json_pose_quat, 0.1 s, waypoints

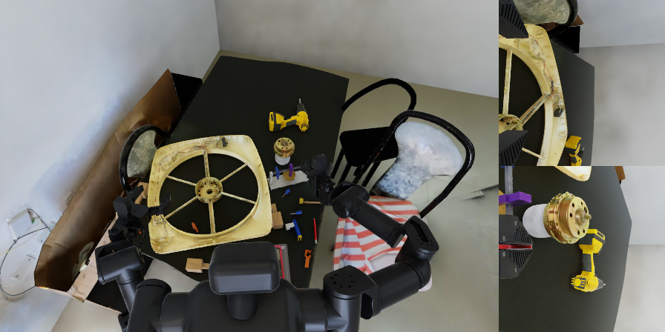R 630 -284 124, 85 17 -50, 19 -98 1, 5. L 481 329 220, 92 -28 -27, -29 -96 2, 108. Camera -105 -22 1185, 57 -1 -82, -4 -100 -2
{"right": {"position": [0.630, -0.284, 0.124], "rotation": [0.046, -0.860, -0.086, -0.500], "gripper": 0.005}, "left": {"position": [0.481, 0.329, 0.220], "rotation": [0.097, 0.790, -0.111, 0.596], "gripper": 0.108}}

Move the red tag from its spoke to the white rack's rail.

{"right": {"position": [0.630, -0.284, 0.123], "rotation": [0.047, -0.863, -0.087, -0.495], "gripper": 0.052}}
